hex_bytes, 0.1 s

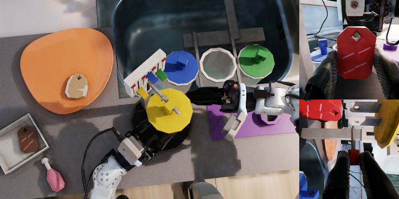R 92 658 187, -99 9 8, -9 -100 1, 13. L 30 716 133, 73 -14 66, 67 0 -74, 42. Camera 803, 0 97 26, 100 0 0

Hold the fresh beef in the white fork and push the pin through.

800800800800800800F577FA80282B8008008009A0
